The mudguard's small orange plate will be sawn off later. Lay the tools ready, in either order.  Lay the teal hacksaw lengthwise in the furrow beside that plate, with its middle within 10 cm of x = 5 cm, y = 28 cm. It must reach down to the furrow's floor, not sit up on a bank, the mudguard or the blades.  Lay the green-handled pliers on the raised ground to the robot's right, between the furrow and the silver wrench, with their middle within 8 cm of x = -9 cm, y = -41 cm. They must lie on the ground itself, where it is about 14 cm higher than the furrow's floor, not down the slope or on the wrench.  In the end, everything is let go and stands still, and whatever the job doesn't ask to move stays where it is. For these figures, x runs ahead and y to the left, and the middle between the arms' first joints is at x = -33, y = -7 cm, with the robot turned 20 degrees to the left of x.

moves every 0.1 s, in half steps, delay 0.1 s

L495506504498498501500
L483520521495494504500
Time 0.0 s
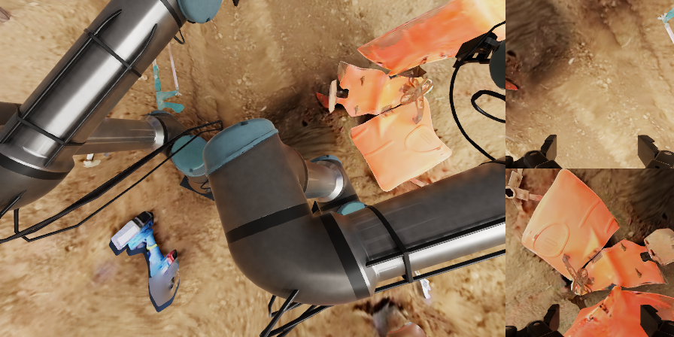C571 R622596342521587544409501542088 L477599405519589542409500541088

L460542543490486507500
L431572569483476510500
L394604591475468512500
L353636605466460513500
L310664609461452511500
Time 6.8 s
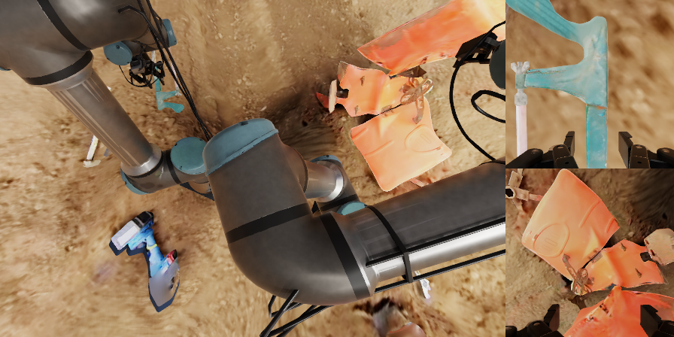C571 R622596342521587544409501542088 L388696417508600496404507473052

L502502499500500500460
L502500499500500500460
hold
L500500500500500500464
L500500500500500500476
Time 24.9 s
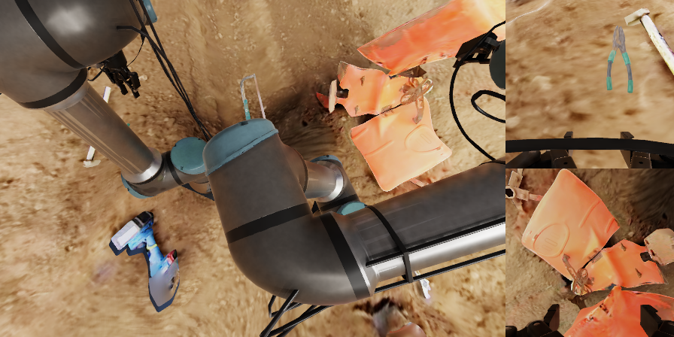C571 R622596342521587544409501542088 L368678386500592462408515537055

L382486383482520480500
L404488397485516483500
L425490413489512485500
L448494436492510488500
L467498458494506492500
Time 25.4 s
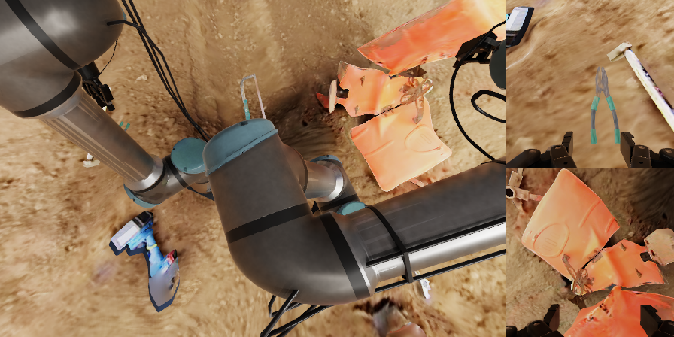C571 R622596342521587544409501542088 L352676370504589455414526543055

L482500475497504495500
L492502488
L495502494
L498504496
hold
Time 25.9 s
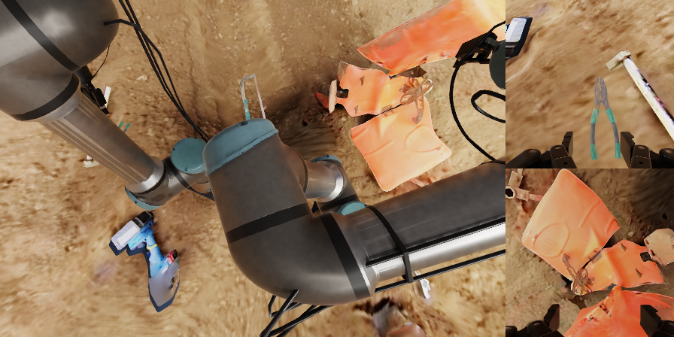C571 R622596342521587544409501542088 L350676367505589454415528545055

hold
hold
hold
hold
hold
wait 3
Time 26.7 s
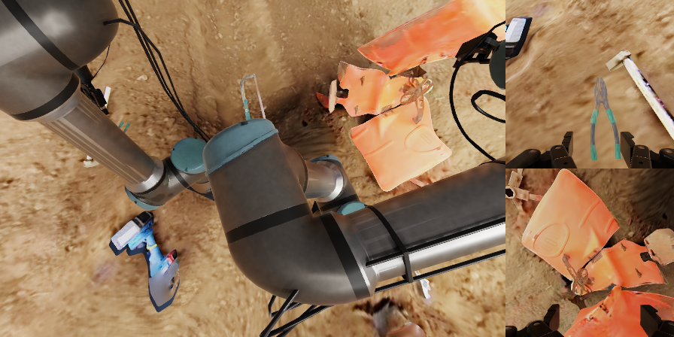C571 R622596342521587544409501542088 L350676367505588454415529545055

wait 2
R493496490498502496500 L498506496
R489492481496504495500 L496514491
R484488470494506492500 L493520485498498501500
R480488465491506491500 L491526480
R478486462491506489500 L490528478
R481490469492506493500 L492524482
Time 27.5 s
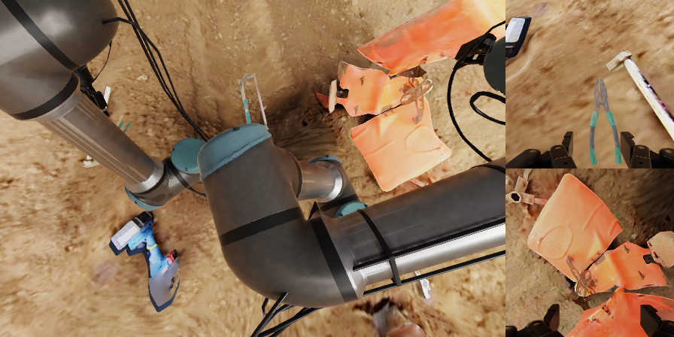C571 R620594338525588541410505544088 L349679365505588453415529544055

R481490469492506493500 L492524482
R480490467492506493500 L493524481
R479488464491506491500 L493526479
R476486463491506489500 L493528479498498501500
R475484461491506489500 L492530477
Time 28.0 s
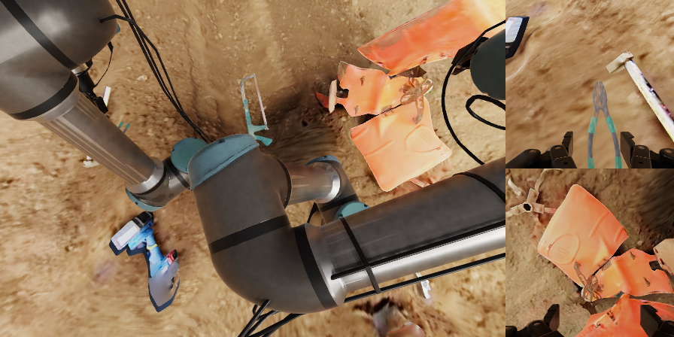C571 R617592333530588536412511546088 L348683362505588453415529544055

R481488469493506490500 L492524484
R480488467494506492500 L492524484
R480488467493506490500 L492526482
R479488464491506491500 L493528479
R478486462491506489500 L492530477
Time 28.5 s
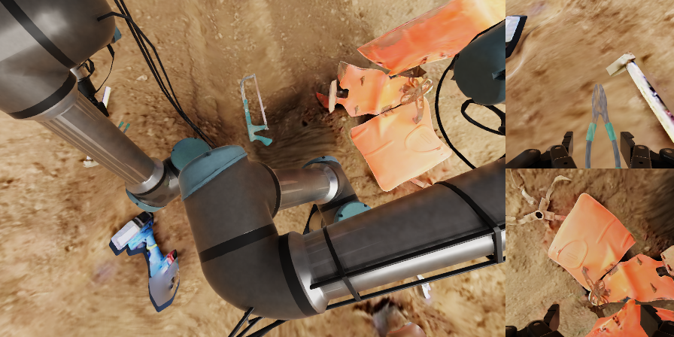C571 R614590328536588532414518548088 L347687360506588452414529543055

R477486460491506489500 L492530477499498503500
R481488469492504493500 L494524483
R481488469492504493500 L494524483
R480488467493506490500 L494526483
R479486464493506490500 L493528481
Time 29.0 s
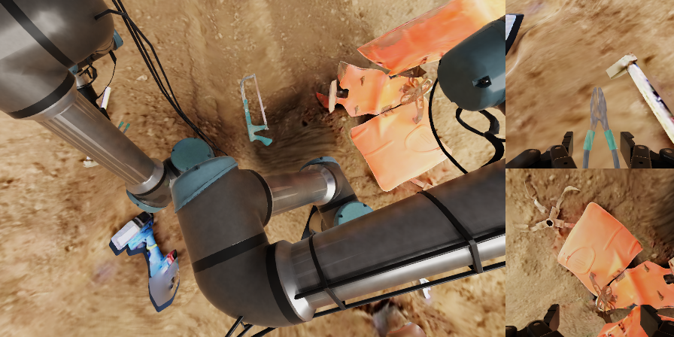C571 R611589323541587527416524550088 L346691357505588452414528542055

R476484463492506488500 L493530479
R475484461491506489500 L492532477
R481488469491504491500 L494524483
R480488467491504491500 L494524483
R480486467491506491500 L496524482
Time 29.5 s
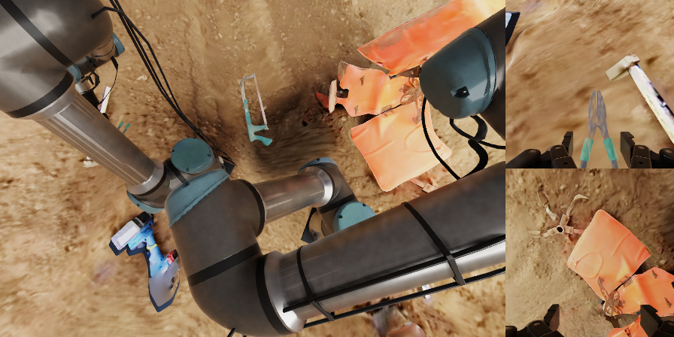C571 R608586318546586522419531551088 L345695354505588452414528542055

R480486467493506490500 L496526482
R480486467493506490500 L496526482
R481486469493504490500 L497526484498498501500
R482488471494504492500 L497524484
R484490474495504494500 L496520486
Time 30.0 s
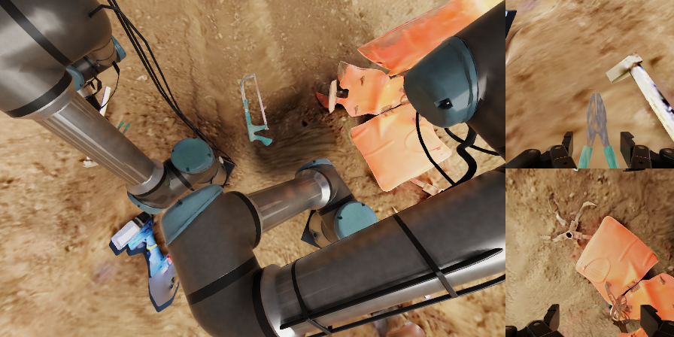C571 R605584313551584518423536552088 L344699351505587452413528542055

R486490475495504494500 L497518488
R487490477495504494500 L498518490
R488490479495502494500 L500516491
R489492481496502495500 L500516491
R490492483496502495500 L500514491
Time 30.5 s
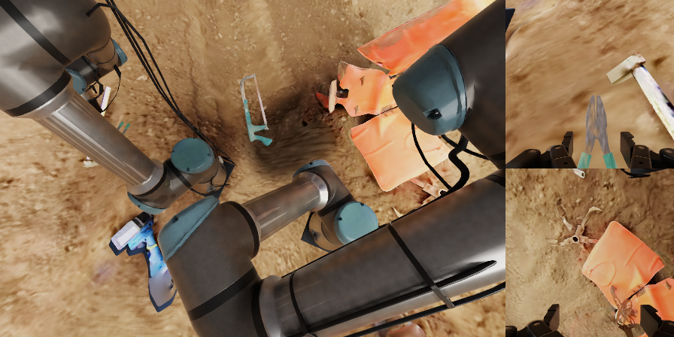C571 R603583310554583514425540552088 L344701349505587451413528541055

R491492484 L500512491
R491494486497502495500 L499512494
R492494488 L499510494
R492494488 L500510496
R493496490498502496500 L500508496
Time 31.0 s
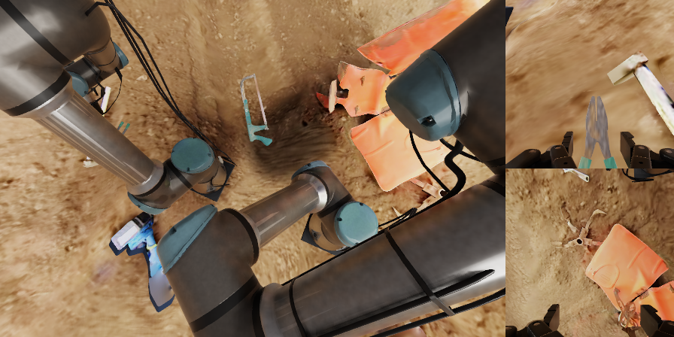C571 R602582308556582513426543552088 L344703348505587451413528541055

R494496492 L500508496
R494498492 L500506496
R496498491497502499500 L500506496
R497498493 L500506496
R497496493497502497500 L500506496
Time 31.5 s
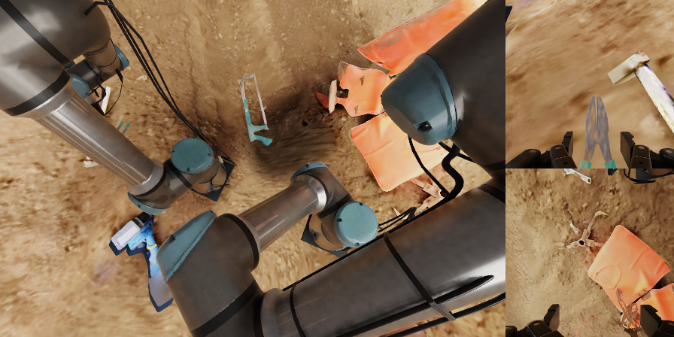C571 R601582306557581512427544552088 L344704348505587451413528541055

R495496494 L498506496
R495496494 L499506498
R497496493 L499506498
R497496493 L501506497
R497496493499500498500 L500506496
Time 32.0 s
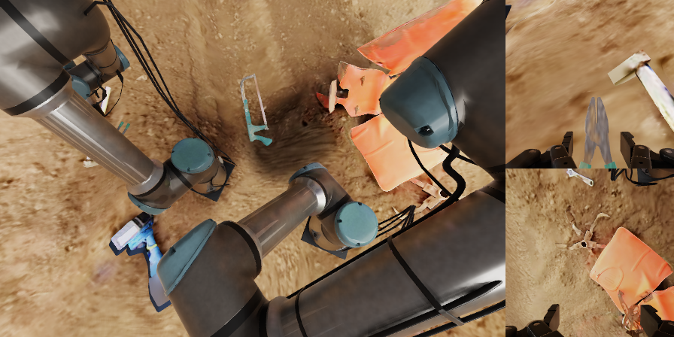C571 R601581305558581510428545552088 L344705347505587451413528541055

R497496493 L500504496
R496498495 L499504498
R498498496
hold
hold
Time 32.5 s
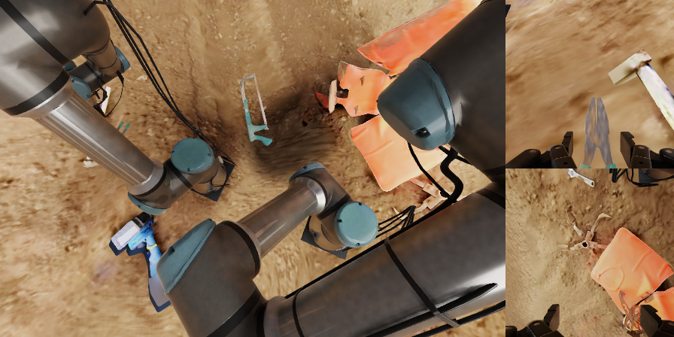C571 R600581305559580510428546552088 L344706347505587451413528541055

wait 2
L500500500500500500460
L500498500500500500460
L500498500500500500460
hold
L500498500500500500461
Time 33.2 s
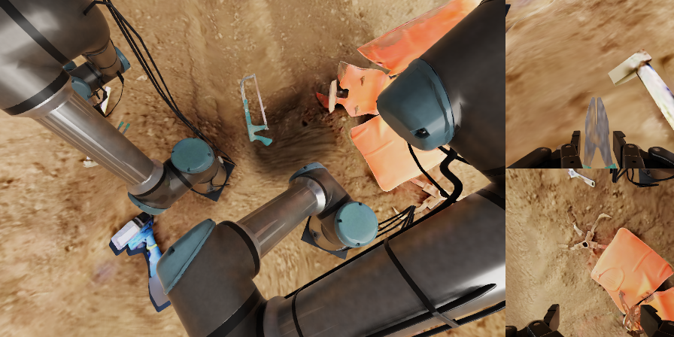C571 R600581305559580510428546552088 L344706347505587451413528541031

L500500500500500500469
L500500500500500500470
L500500500500500500470
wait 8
L504484509
L512444532
L527392558
L543344579
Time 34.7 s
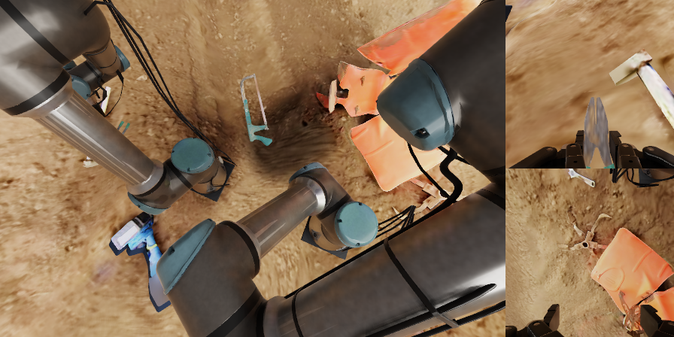C571 R600581304559580510428546552088 L345703349505587451413528541031

L555322580
L553340568
L541384545
L526426528
L514460516
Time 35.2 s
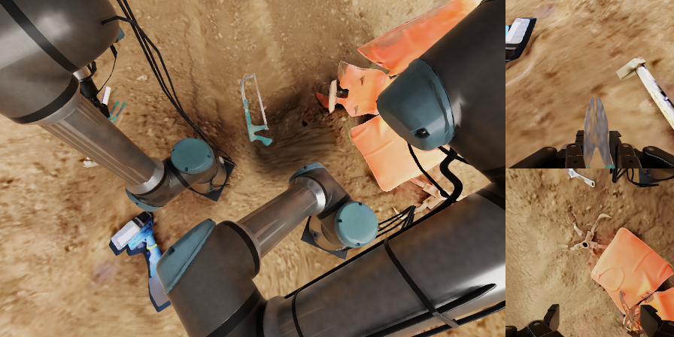C571 R600581304559580510428546552088 L352681358505587451413528541031

L506480508
L503490505
L502494504
L501496502
hold
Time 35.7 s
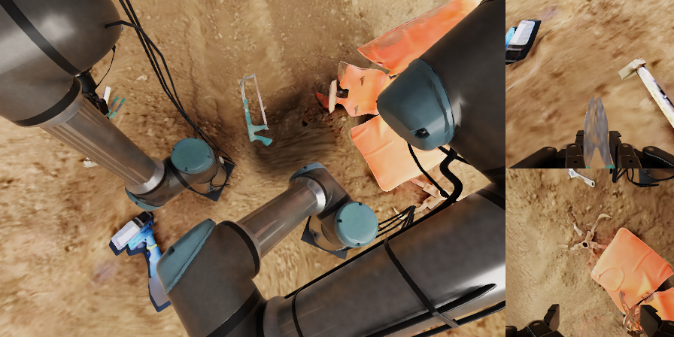C571 R600581304559580510428546552088 L353678359505587451413528541031

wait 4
L502502504
L509502514500504500490
L521502532500508500490
L536502554501514502490
L554502574501520502490
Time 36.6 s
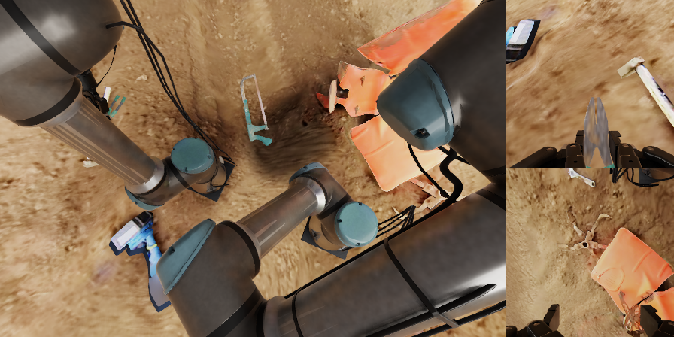C571 R600581304559580510428546552088 L354678362504587451414528543031

L573502596500526504490
L594504613500532504490
L616504627500538504490
L640504636500544504490
L662504641501548506490
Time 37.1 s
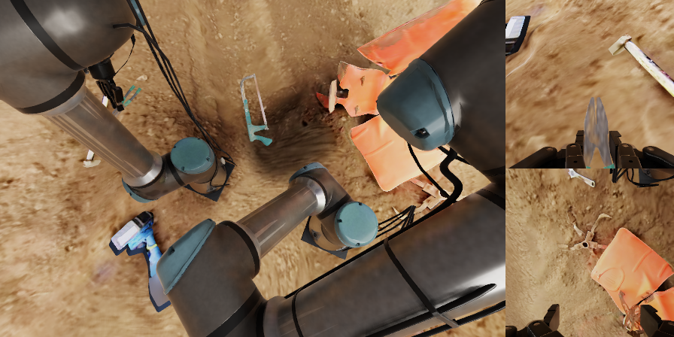C571 R600581304559580510428546552088 L367678378494587451421526556031

L684504642503554505490
L707506638503556507490
L729506628503560507490
L681504593503546505490
L693504580503548505490
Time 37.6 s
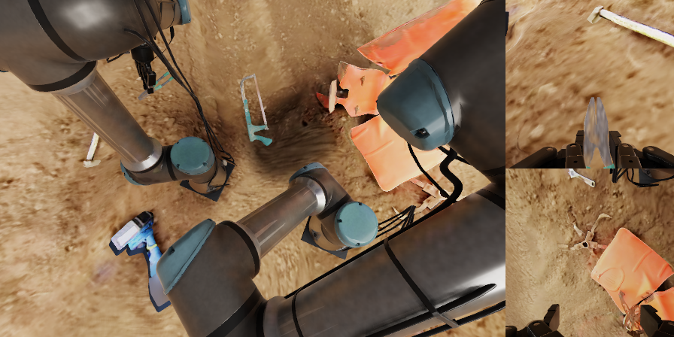C571 R600581304559580510428546552088 L396679399478587456439523576031

L709506567504552505490
L739506560504558505490
L765508545504566505490
L710506526504552505490
L718506510504554505490
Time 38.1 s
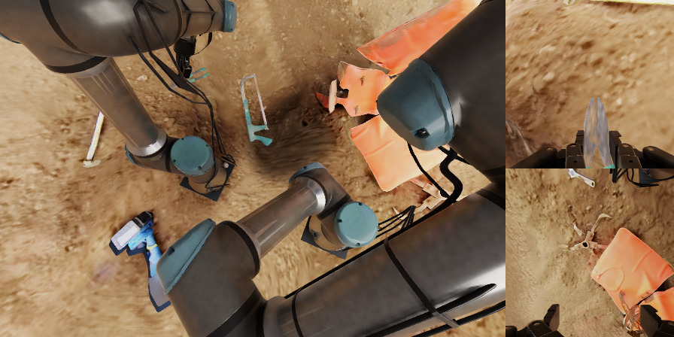C571 R600581304559580510428546552088 L430680409465587467463520591031

L724506489506556504490
L744508471506562504490
L758508449508566503490
L700506452505552502490
L697506436507552501490
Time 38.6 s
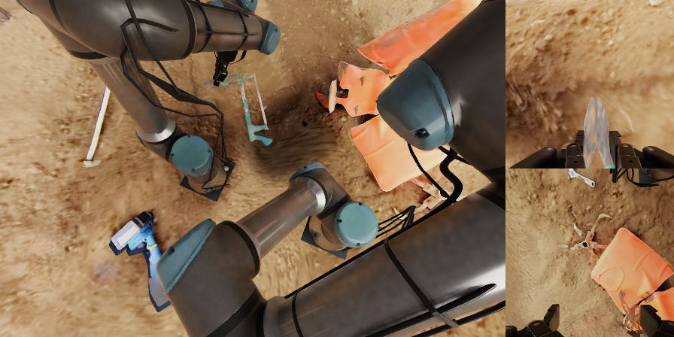C571 R600581304559580510428546552088 L465681406455587482492516598031

L691506418507554501490
L697508398507558501490
L700508379507562501490
L689508365507562501490
L674508356506560499490
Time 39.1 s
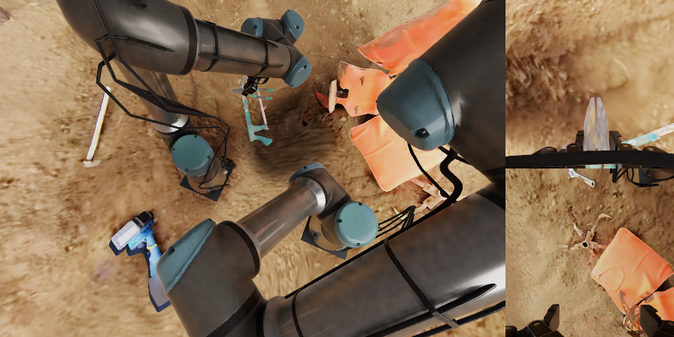C571 R600581304559580510428546552088 L494682392452587499521513597031

L654508352506558499490
L634508352505554497490
L615508357505550497490
L596508363505546497490
L579508375505542497490
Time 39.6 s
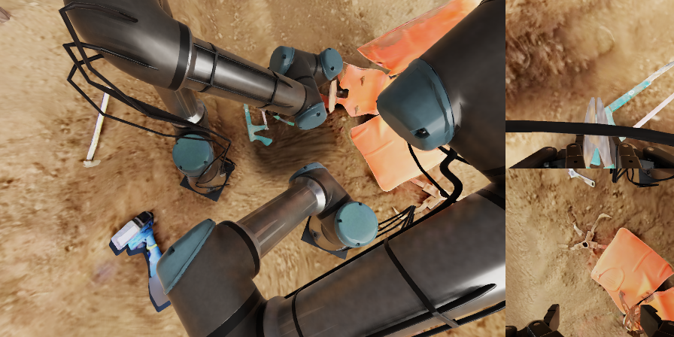C571 R600581304559580510428546552088 L516683371454588515547509587031

L563506389504536498490
L550506407504530498490
L536504424504524498490
L523504445502518499490
L513502466502510499490
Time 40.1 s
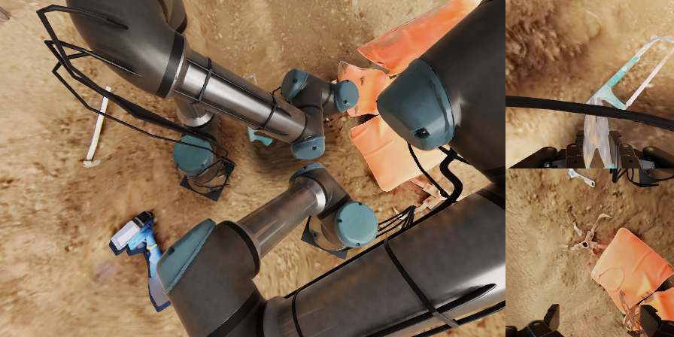C571 R600581304559580510428546552088 L524684356459588524562507578031

L507502481500506500490
L502500490
L502500495
hold
L515500493500502500490
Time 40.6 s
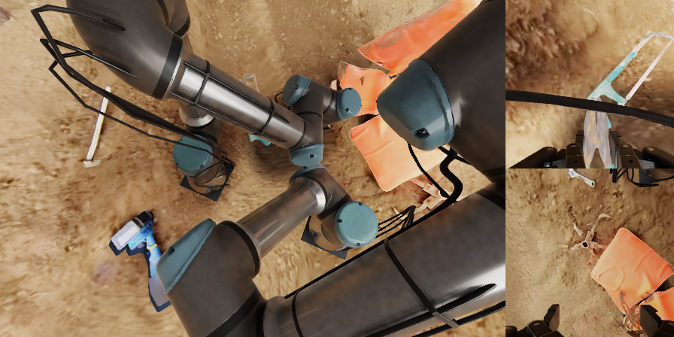C571 R600581304559580510428546552088 L525684354459588526564507577031

L555496481502510499490
L615492458502520499490
L681490425504532498490
L744492385504542498490
L705496399504536498490
L736506363505542497490
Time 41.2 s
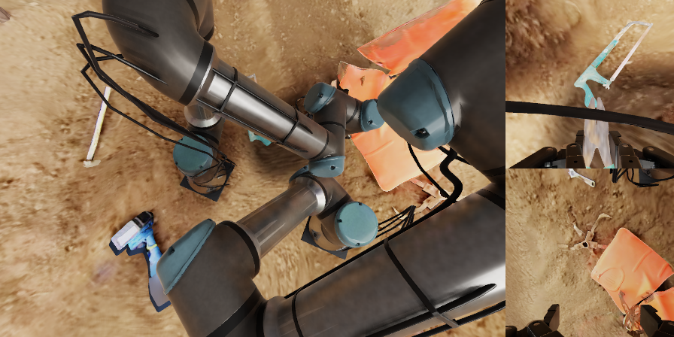C571 R600581304559580510428546552088 L548682344464588532574505568031

L673508392504532498490
L704520351504538498490
L726534308505546497490
L684532336504538498490
L692546301505542497490
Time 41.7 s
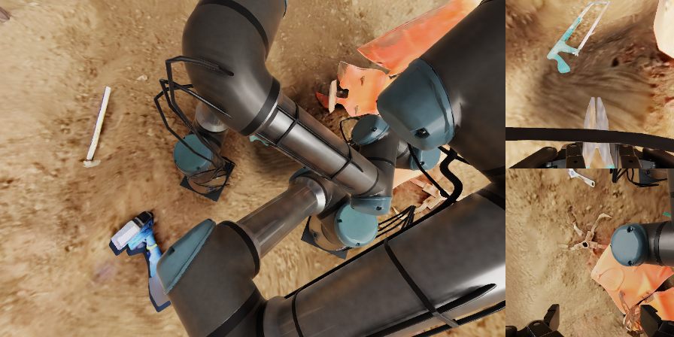C571 R600581304559580510428546552088 L580684323473588540586503551031

L635536350504532498490
L641548323504534498490
L633554311504536498490
L624558311504536498490
L598552340504530498490
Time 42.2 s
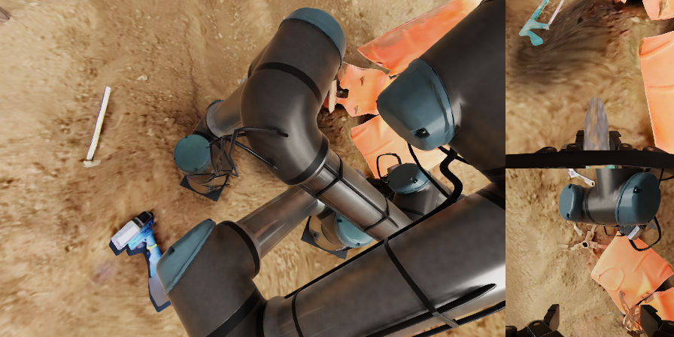C571 R600581304559580510428546552087 L602690296482587546594501535031

L565538388502520499490
L537526432502512499490
L517516466502506499490
L508510483
L503506492
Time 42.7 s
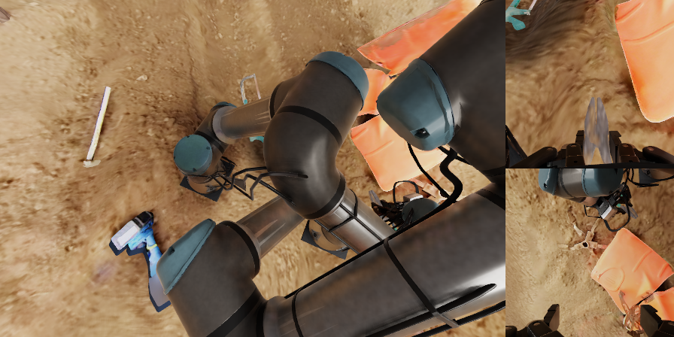C571 R600581304559580510428546552087 L610695283487587548596500527031

L500504496
L501504497
hold
hold
hold
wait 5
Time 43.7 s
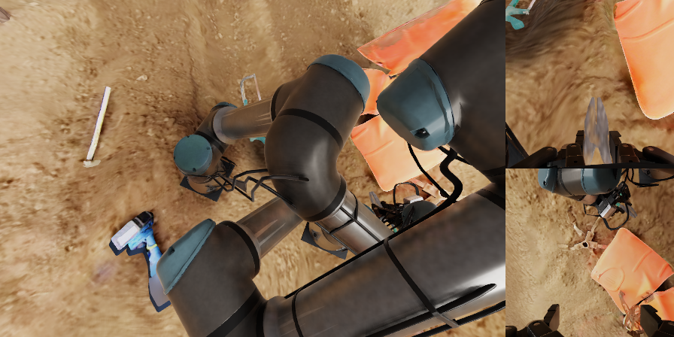C571 R600581304559580510428546552087 L610696282487587548596500526031

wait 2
L499506503
L499514503
L499520503
L498524505
L498526505
L498524505
L498522505
L500520504
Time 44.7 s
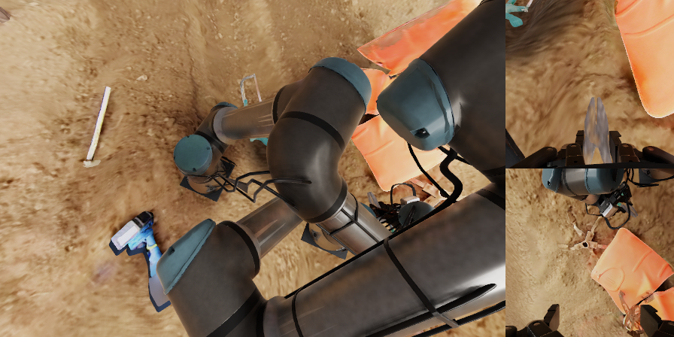C571 R600581304559580510428546552087 L610699282487587548596500526031

L499518503
L499518503
L499516503
L499514503
L499512503
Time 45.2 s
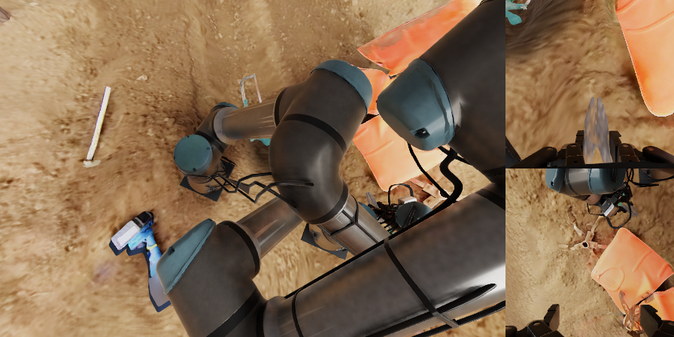C571 R600581304559580510428546552087 L610701282487587548596500526031

L498512505
L498510505
L498510505
L499510503
L499510503
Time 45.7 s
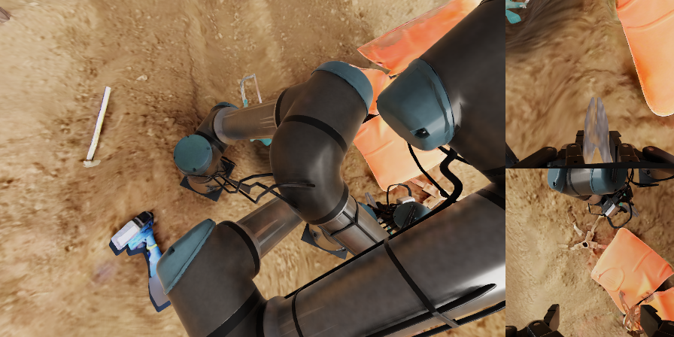C571 R600581304559580510428546552087 L610703283487587548596500526031

L499510503
L499510503
L499510503
L499510503
L499510503
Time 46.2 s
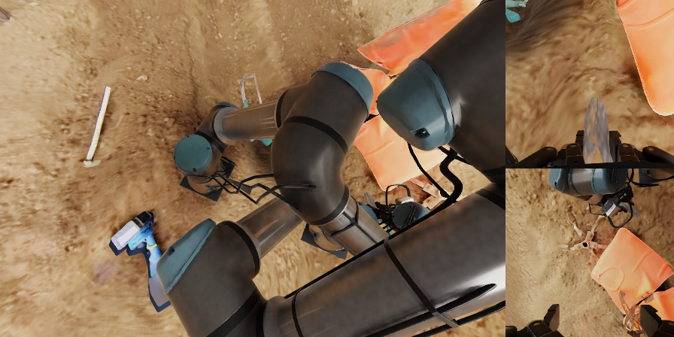C571 R600581304559580510428546552087 L610704283487587548596500526031

L499508503
L499506503
L499504503
L499502503
hold
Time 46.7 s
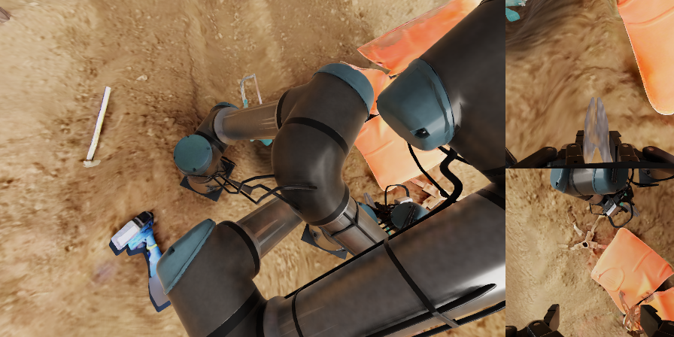C571 R600581304559580510428546552087 L610705283487587548596500526031

hold
L501500502499500503525
L500500500499500503525
L500500500499500503525
L501500497500500500525
L501500497500500500518
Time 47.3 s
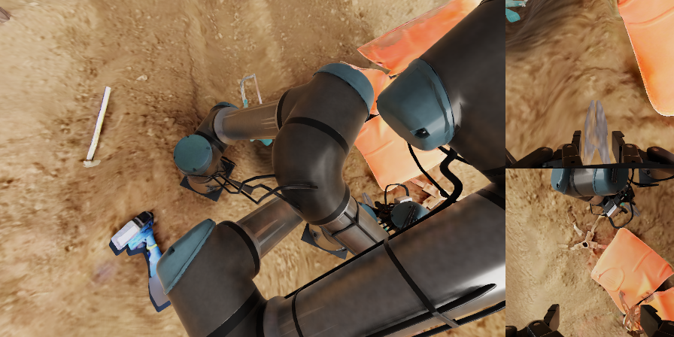C571 R600581304559580510428546552087 L610705283486587548596501526054

hold
hold
hold
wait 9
L506458489
L512376464
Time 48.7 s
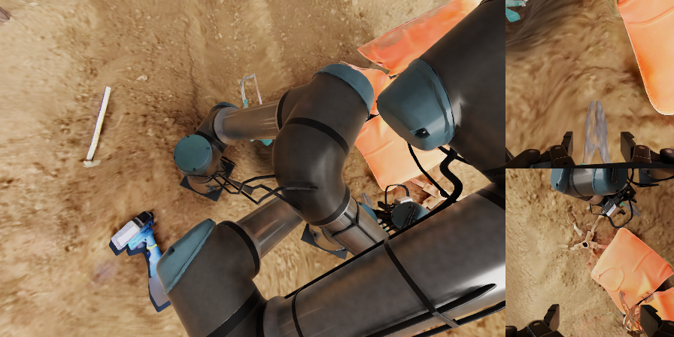C571 R600581304559580510428546552087 L610705283486586548596500526056

L513334452
L511348457
L506388471
L503434483
L500464491
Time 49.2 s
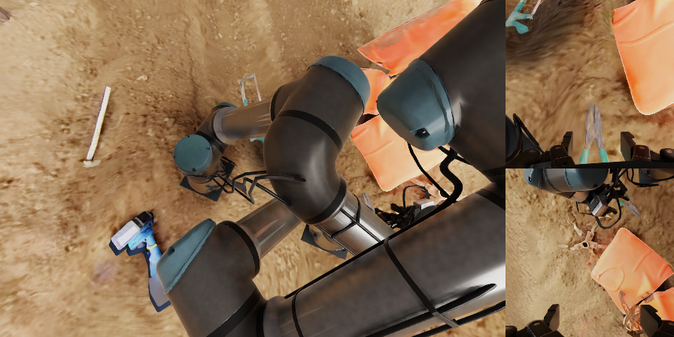C571 R600581304559580510428546552087 L611687278486586549597501526056

L500480496
L501488497
L501492497
L502492499
L502494499
